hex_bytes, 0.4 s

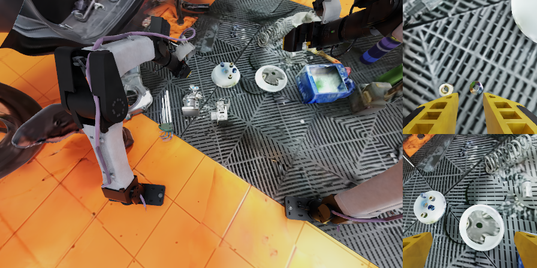R 302 368 421, -30 76 58, 95 18 25, 93. L -96 524 468, 42 84 34, 64 0 -77, 28. Camera 560, -4 95 30, 100 4 0

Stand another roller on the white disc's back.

80080080080080080002D8047FD800800800800B60
